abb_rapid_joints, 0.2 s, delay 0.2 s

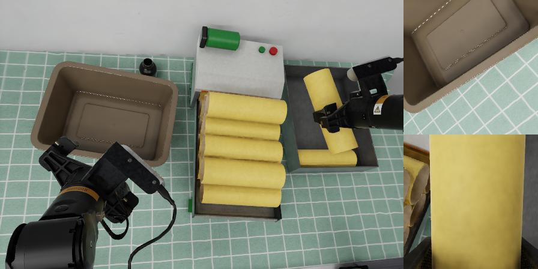R joints 22 92 -86 -4 65 5, 370 -174 230, 38 8 -92, 27 -96 3, 54. L joints 2 60 -54 -6 57 50, 266 289 234, 53 -1 -85, -61 -70 -37, 99. Camera 156 206 733, 31 -19 -93, -7 -98 17
T_ROB_R: MoveAbsJ [21.7,92.4,-86.3,-4.1,65.3,5.4], vmax, fine, tool0;
T_ROB_R: g_MoveTo 53.6;
T_ROB_L: MoveAbsJ [2.4,60.2,-54.4,-5.6,56.7,50.2], vmax, fine, tool0;
T_ROB_L: g_MoveTo 99.5;

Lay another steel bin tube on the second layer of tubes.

T_ROB_R: MoveAbsJ [28.7,90.6,-90.6,-1.7,66.2,-9.8], vmax, fine, tool0;
T_ROB_R: g_MoveTo 42.5;
T_ROB_L: g_MoveTo 99.8;
